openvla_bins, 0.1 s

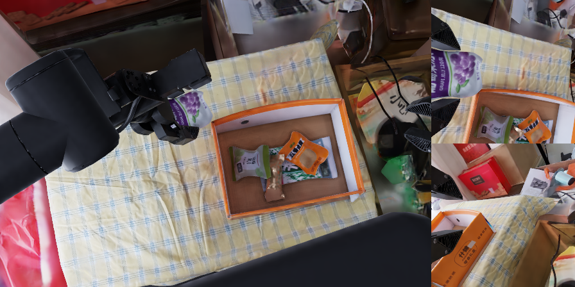R 333 -35 811, -70 -28 66, 16 83 53, 45. L -54 -55 858, 38 2 92, 37 91 -18, 70. Camera 935, 0 -19 -98

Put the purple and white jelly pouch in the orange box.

128 128 128 128 128 128 104 149 134 125 128 129 133 160
